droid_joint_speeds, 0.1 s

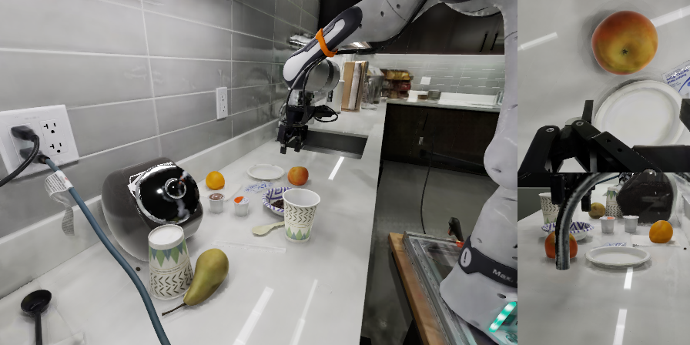R joints -49 19 8 -110 5 128 -16, 473 -393 103, 7 11 -99, 48 87 13, 83. Camera 359 491 401, 23 -89 -40, -96 -27 3

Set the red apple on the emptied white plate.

[0.06, -0.12, -0.02, -0.17, -0.18, 0.06, 0.18, 0.00]
